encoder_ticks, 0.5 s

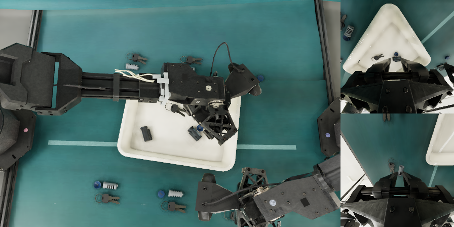R joints 30 10 27 1 53 36, -169 -164 47, 1 -1 -100, 99 -13 1, 15. L joints 3 42 -30 0 79 -37, 24 -68 59, -1 2 -100, -77 -64 -1, 33. Camera -179 -3 797, 29 2 -96, 2 -100 -2
2386,2166,2355,2059,2655,2460,15,2082,2531,1707,2047,2941,1629,33

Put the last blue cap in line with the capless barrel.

2395,2200,2381,2059,2600,2351,8,2079,2555,1761,2046,2864,1621,33
